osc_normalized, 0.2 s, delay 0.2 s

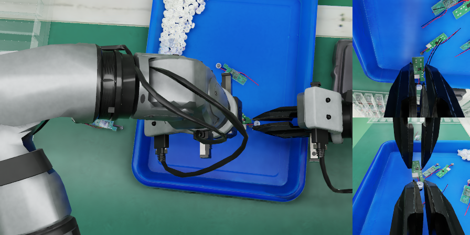R 261 27 73, -33 88 -34, 94 34 -2, 6. L 244 66 73, 8 -24 -97, 93 36 -1, 12. Camera 143 50 711, 13 14 -98, 36 -93 -8

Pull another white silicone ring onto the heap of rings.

[-0.002, 0.001, 0.006, 0.000, 0.000, 0.000, 0.98, 0.000, 0.000, 0.000, 0.000, 0.000, 0.000, 1.00]
